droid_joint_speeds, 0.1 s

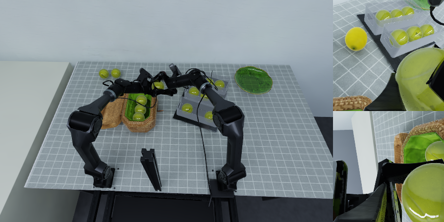R joints 22 120 -100 63 54 2, 421 51 214, 15 85 -51, -10 -50 -86, 91. L joints -13 103 -73 -72 43 77, 419 47 199, 39 -76 -52, -77 -58 27, 60. Camera -166 -21 934, 52 2 -86, 3 -100 -1

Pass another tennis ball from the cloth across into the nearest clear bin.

[-0.02, 0.03, -0.04, -0.03, 0.05, 0.04, 0.49, 0.01, -0.01, 0.00, 0.00, 0.00, 0.00, 0.70]
